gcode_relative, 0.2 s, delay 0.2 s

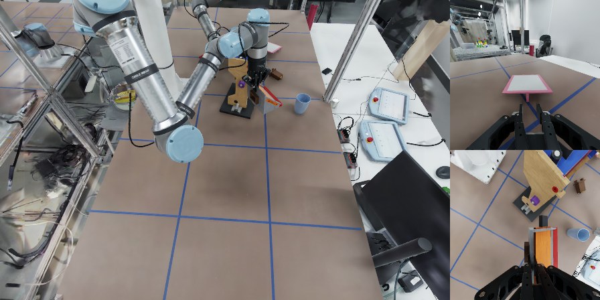R 506 -310 319, 8 2 -100, 86 51 8, 7. L 578 402 49, 45 76 -46, 86 -51 0, 34. Camera 414 -1141 1008, -3 58 -82, 100 6 0

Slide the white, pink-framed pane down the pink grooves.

T1 G91 G1 X-27.3 Y-28.5 Z-0.8 A-0.1 B2.1 C-3.0 S0.0
T2 G91 G1 X0.1 Y-0.2 Z0.3
